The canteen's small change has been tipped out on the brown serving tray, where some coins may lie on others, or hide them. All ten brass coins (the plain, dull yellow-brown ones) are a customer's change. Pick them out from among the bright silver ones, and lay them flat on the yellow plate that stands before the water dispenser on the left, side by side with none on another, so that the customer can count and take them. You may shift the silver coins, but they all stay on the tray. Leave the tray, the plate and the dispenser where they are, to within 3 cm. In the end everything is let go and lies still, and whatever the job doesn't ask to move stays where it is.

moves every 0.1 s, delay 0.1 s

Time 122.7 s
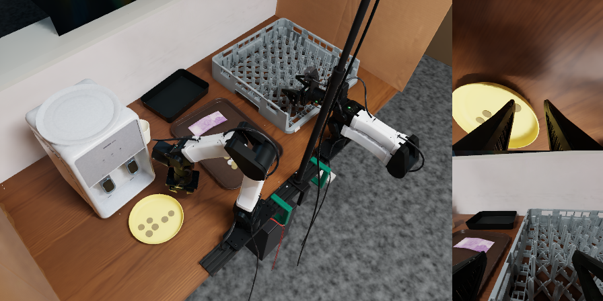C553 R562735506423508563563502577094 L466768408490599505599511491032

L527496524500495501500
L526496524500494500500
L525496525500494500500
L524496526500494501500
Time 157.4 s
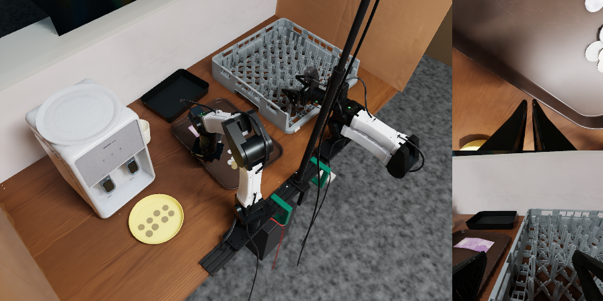C553 R562735507423508563563502577094 L485770438495600507596507473005

L521494524
L525496521501500500500
L527497518501500500500
L528498516501501500500
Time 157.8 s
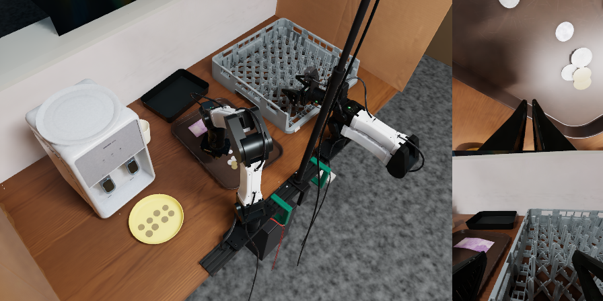C553 R562735507423508563563502577094 L493770444497600507595505470005

L524499512502500500500
L521499509502500500500
L519501505
L518502502500500499500
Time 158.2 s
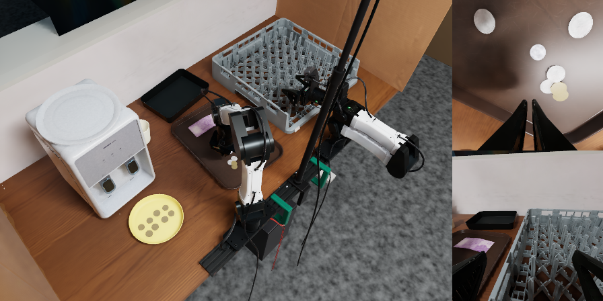C553 R562735507423508563563502577094 L501771447498600507595504468005

L515501501
L512500502
L511500501
L511500501501500500500
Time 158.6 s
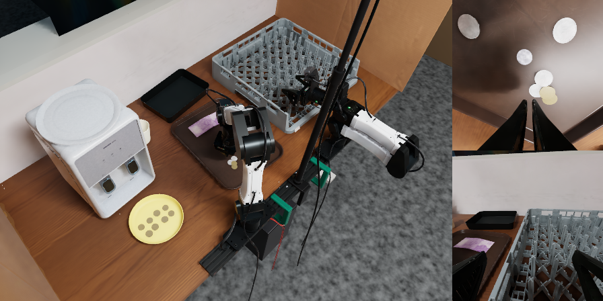C553 R562735507423508563563502577094 L505772446499600507594503467005

L512500500
L512500500
L509498501
L505497503
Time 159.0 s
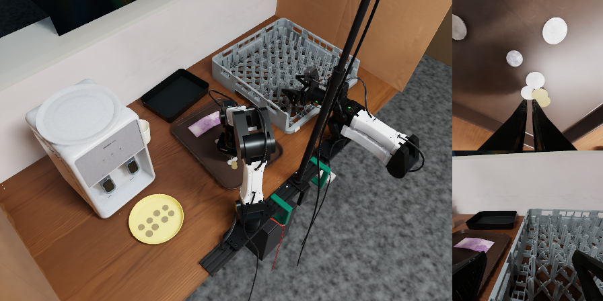C553 R562735507423508563563502577094 L507773446499600506594502467005

L503496503
L503496503
L504496503
L504496503
